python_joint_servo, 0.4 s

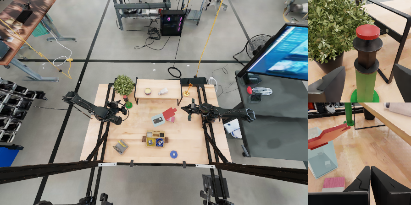R joints -5 21 7 -4 11 4, 60 -214 146, 29 90 -32, 95 -30 1, 0. L joints -21 51 27 -54 -69 -78, 98 283 161, 84 -41 -35, -44 -90 0, 49. Camera -302 11 1037, 42 1 -91, 1 -100 0
right.servo_j([-0.085, 0.370, 0.123, -0.065, 0.191, 0.067])
right.gripper.move(0.000)
left.servo_j([-0.373, 0.892, 0.467, -0.947, -1.207, -1.365])
left.gripper.move(0.049)

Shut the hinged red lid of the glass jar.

right.servo_j([0.024, 0.573, 0.166, 0.090, 0.291, 0.112])
left.servo_j([-0.372, 0.893, 0.469, -0.947, -1.207, -1.365])
left.gripper.move(0.050)
